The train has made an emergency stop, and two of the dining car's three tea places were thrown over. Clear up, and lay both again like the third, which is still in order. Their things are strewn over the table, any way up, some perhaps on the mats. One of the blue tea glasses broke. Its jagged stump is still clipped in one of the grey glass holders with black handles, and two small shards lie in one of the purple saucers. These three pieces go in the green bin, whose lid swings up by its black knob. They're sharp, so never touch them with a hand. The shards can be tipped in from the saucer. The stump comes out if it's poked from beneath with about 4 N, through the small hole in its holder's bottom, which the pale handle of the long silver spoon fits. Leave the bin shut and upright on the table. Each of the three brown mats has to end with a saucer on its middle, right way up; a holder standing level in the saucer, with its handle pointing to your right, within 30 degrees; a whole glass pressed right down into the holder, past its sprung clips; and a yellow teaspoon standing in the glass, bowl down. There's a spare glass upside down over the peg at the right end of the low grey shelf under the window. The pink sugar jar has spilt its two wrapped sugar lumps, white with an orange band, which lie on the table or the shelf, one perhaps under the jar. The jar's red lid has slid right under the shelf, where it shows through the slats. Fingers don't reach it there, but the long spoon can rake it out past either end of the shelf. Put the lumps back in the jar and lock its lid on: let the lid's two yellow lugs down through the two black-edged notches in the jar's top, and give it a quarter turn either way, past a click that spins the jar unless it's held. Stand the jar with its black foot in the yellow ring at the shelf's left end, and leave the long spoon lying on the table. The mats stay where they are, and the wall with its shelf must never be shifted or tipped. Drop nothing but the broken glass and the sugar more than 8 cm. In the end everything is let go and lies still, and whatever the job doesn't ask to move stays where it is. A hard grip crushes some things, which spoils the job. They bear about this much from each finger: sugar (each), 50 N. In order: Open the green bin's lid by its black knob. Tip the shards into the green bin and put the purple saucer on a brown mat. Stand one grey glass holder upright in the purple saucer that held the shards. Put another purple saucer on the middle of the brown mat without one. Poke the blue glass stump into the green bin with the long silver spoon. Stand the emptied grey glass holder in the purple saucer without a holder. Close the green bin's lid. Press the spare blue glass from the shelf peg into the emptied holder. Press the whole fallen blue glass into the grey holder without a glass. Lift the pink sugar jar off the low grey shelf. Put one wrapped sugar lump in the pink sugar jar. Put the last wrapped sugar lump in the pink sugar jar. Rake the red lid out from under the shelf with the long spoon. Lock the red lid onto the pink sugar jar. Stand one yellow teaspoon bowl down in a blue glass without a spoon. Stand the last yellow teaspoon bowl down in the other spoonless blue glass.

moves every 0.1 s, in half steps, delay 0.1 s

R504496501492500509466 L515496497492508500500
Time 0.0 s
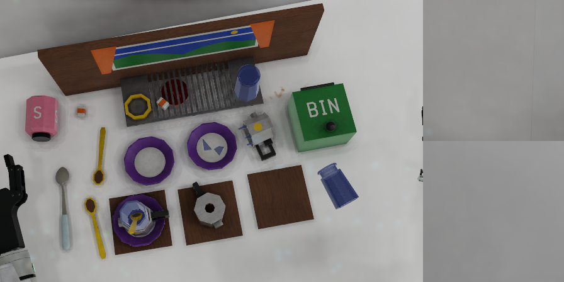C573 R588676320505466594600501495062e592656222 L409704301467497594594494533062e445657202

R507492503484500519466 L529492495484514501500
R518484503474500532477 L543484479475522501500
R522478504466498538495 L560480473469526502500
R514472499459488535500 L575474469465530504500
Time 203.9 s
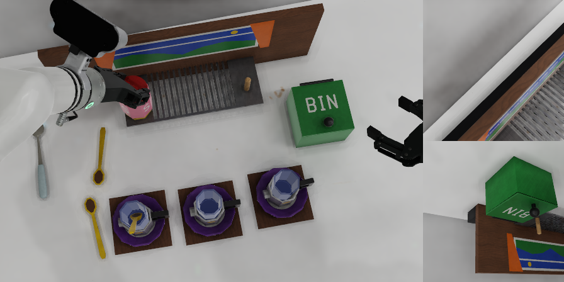C573 R562682313439542567426500433061e635603235 L467700333527588539583499444041e431617249

L490450488500498500500
L485440483
L476448453498484502479
L471460425494470501479
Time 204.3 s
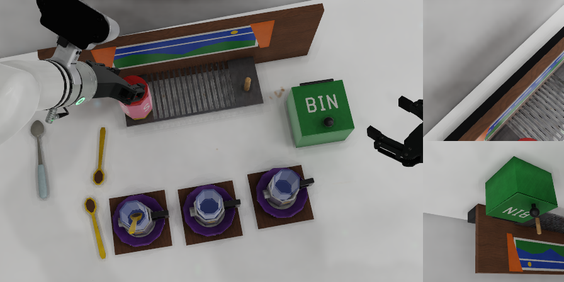C573 R562682313439542567426500433061e635603235 L466690330527588540585498447037e425612247

L465494404493468505487
L463512402495466507500
L469530394493468507500
L472534399493468505500
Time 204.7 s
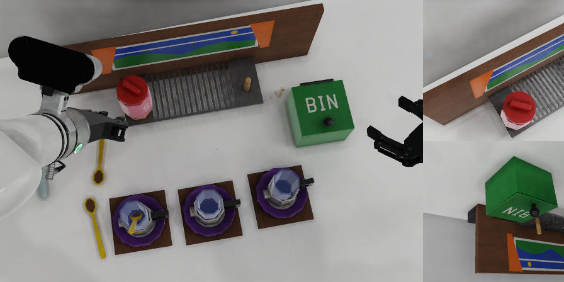C573 R562682313439542567426500433061e635603235 L461688312515590541596497471021e414609238

L474542400493466503500
L476546402493468503500e487546459
L479552405493468503500
L485556404492468500500
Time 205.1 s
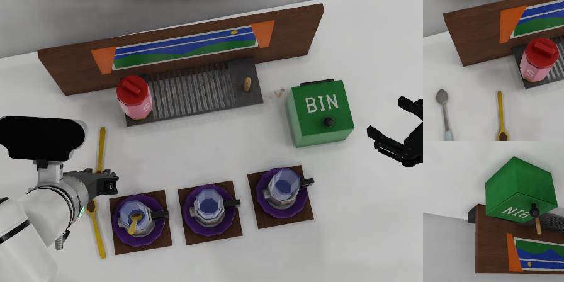C573 R562682313439542567426500433061e635603235 L456696292503592540600498497021e410614230

L487562408492470500500
L485566416494470501500
L492568433494476501500
L495566450496480499500
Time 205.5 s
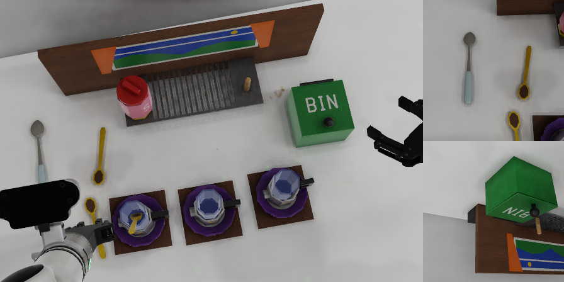C573 R562682313439542567426500433061e635603235 L452709275493593535598500520021e411625223

L497552475498486500500
L500542488496490499500
L504522499
L505508497e506512491
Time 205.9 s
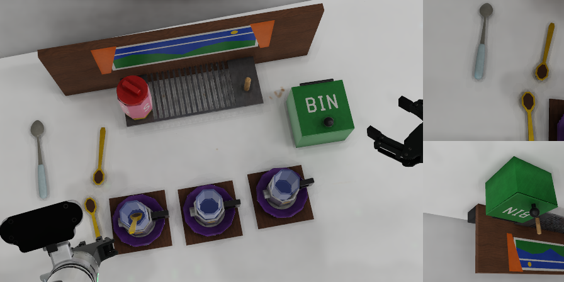C573 R562682313439542567426500433061e635603235 L451718271490594533596500529021e414632219

Le502508490
hold
hold
hold
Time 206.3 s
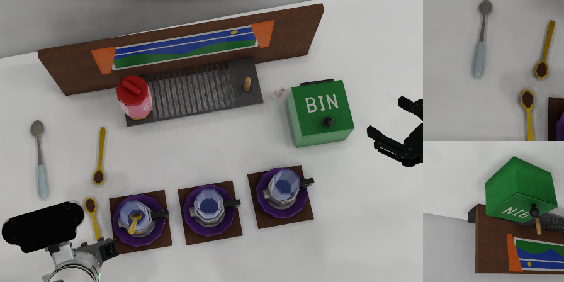C573 R562682313439542567426500433061e635603235 L451719271490594533596500529021e415634218

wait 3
L500514502
L499528504
L501538504
L501540504
L501536504
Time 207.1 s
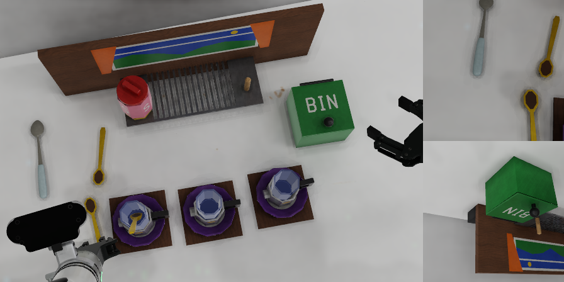C573 R562682313439542567426500433061e635603235 L450725272490594533596500529021e416636217

L502532502
L502524502
L502520500
L502514502
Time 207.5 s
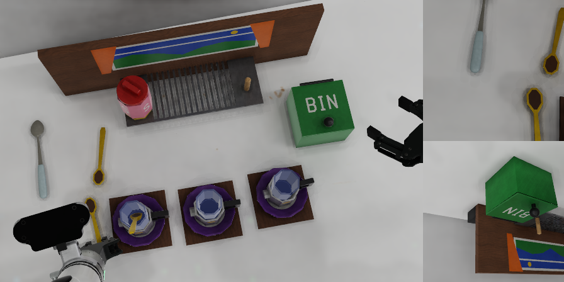C573 R562682313439542567426500433061e635603235 L450730272490594532596500529021e418638216

L502510500500502500500
L502506500500502500494
L502504500500502500494
L500506500500500500491
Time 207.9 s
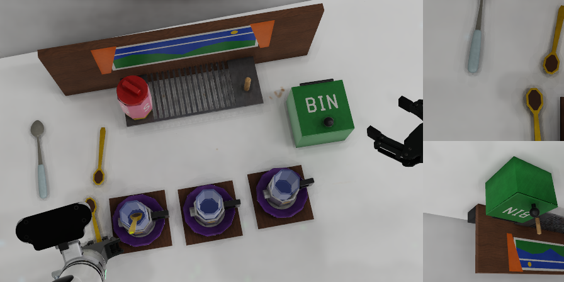C573 R562682313439542567426500433061e635603235 L450732273490594533596500529017e418639216

L500506500500500500494
L500504498500500500487
L503502496500500500490
L503502496500500498493
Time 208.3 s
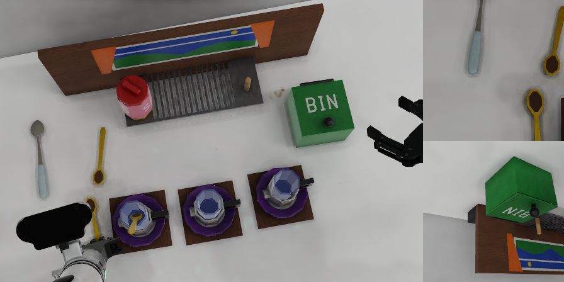C573 R562682313439542567426500433061e635603235 L450732273490594533596500529008e418639216

L503502496498500498493
L503502496498500500493
L501502496
L501502496
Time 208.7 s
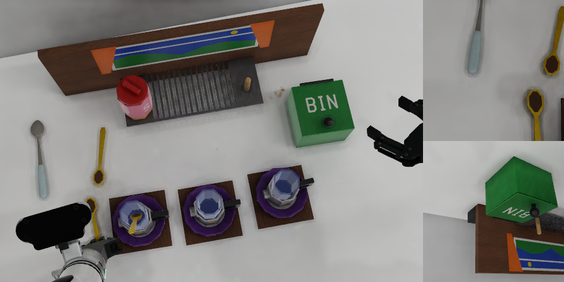C573 R562682313439542567426500433061e635603235 L450732273490594533596500529008e418639216

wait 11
L500482498
L500462498
L501434514496492491493
L506420521488482479493
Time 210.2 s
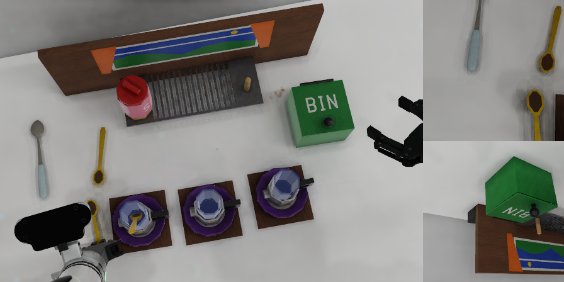C573 R562682313439542567426500433061e635603235 L452728272492595531595498530008e417636218

L512414533484478475493
L517416538480476474493
L527422542478474474493
L533424543479472472493e514470554
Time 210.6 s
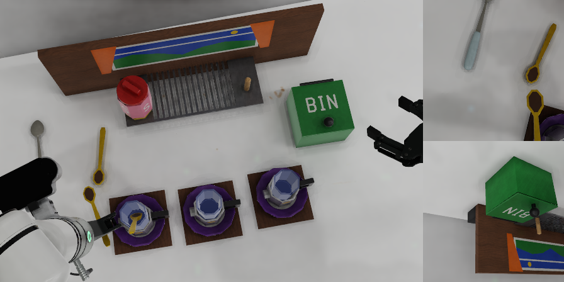C573 R562682313439542567426500433061e635603235 L456712277507598517587486547008e414627226

L541428540477470471493e523476553
L548434537475470471493
L560436538475470471493
L562438536475468471493
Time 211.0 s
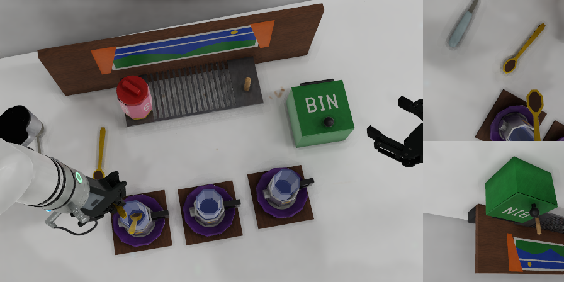C573 R562682313439542567426500433061e635603235 L465698285526597504570479568008e418622236

L569444533475468471493
L572450530475466471493
L580454527477464473493
L583458524478466476493
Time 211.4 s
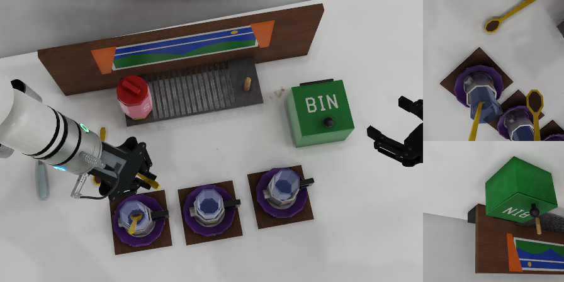C573 R562682313439542567426500433061e635603235 L479687291546589496545481587008e426619245

L588466520480466476493
L590472519480464476493
L593478515482466476493
L595482514484466479493
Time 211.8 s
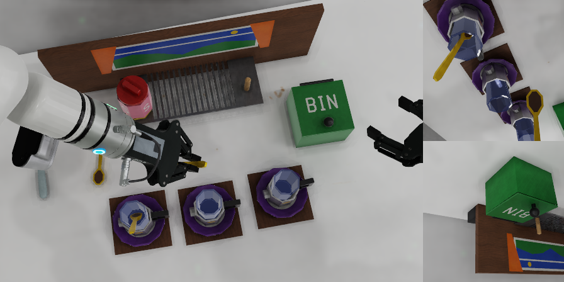C573 R562682313439542567426500433061e635603235 L496681296561579497517491598008e431621248

L596490510486466479493
L596496508490466480493
L595508504489466482493
L596514500491468482493
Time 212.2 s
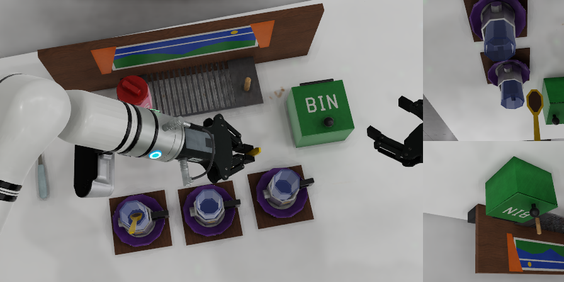C573 R562682313439542567426500433061e635603235 L515679298571570507489501599008e435629245

L588524498493468482493
L580530499493470482493
L551534497496478487493
L529532499498486491493
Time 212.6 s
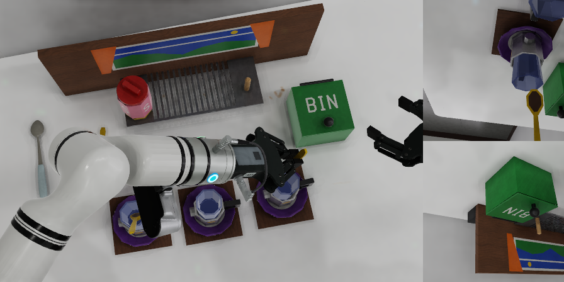C573 R562682313439542567426500433061e635603235 L532685298576562519468510594008e440640239

L510520502499492496493
L504506501
hold
hold
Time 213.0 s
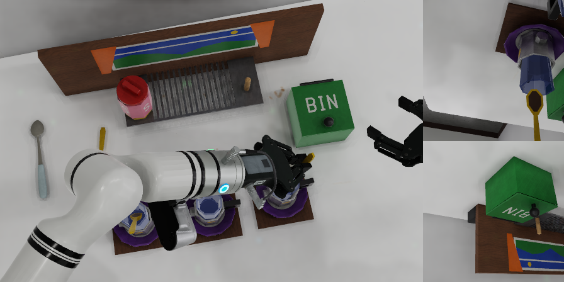C573 R562682313439542567426500433061e635603235 L534688297577560523464512592008e442644235

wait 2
L500512502
L500528502
L498538500
L500538500
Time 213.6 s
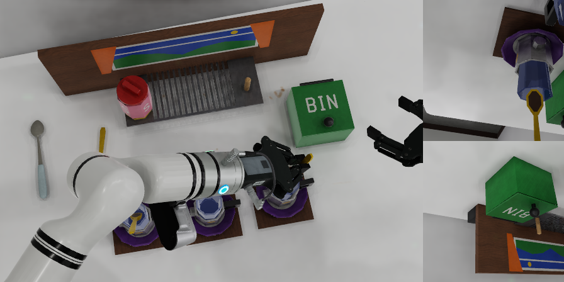C573 R562682313439542567426500433061e635603235 L534692298577560523464511592008e442645235

L502536500
L502534498e500498502
L500532498e497496506
L495528505
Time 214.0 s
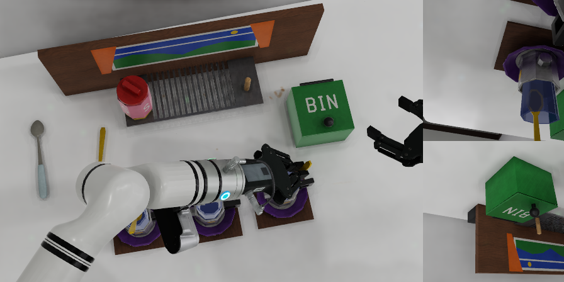C573 R562682313439542567426500433061e635603235 L535699297577560522464512592008e444646234

L495520505
L502514498
L502506498500500500514
L500502500500500500511
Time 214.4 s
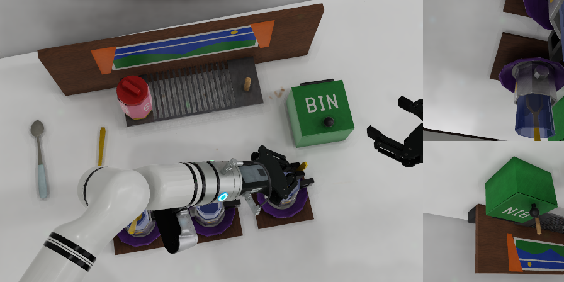C573 R562682313439542567426500433061e635603235 L534703298577560523463512592008e444647234

L500500502500500500508
hold
L500500500
hold
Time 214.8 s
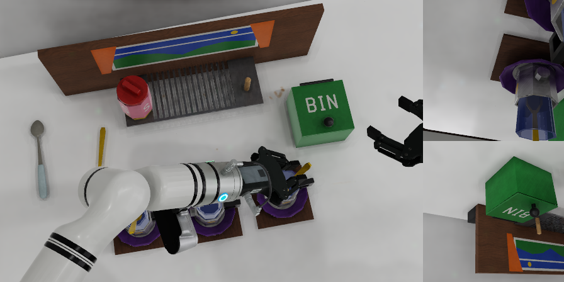C573 R562682313439542567426500433061e635603235 L534703298577560523463512592018e444647234

hold
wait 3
L486490497
L475480493
L455472490
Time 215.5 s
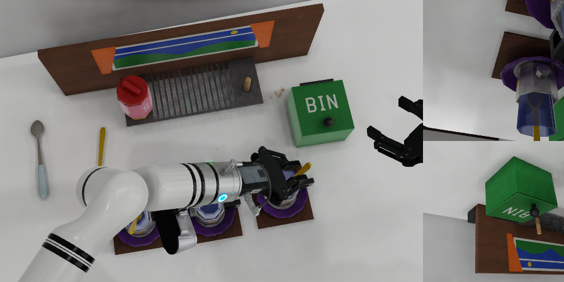C573 R562682313439542567426500433061e635603235 L533702297577559523464512592018e443646233

L446468486499502504500
L424474494509520516500
L408482501520536526500
L399494518527544531500
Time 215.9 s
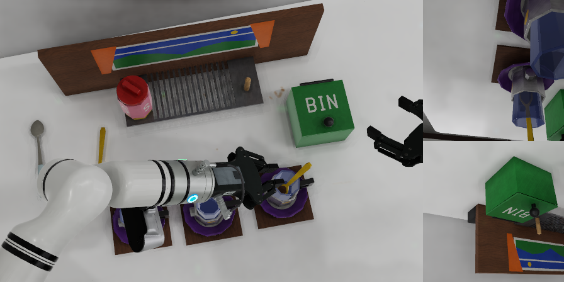C573 R562682313439542567426500433061e635603235 L522696295575563518473505596018e435642234

L400506522528548536500
L403512529526548535500
L409514530526550535500
L409516530528550538500
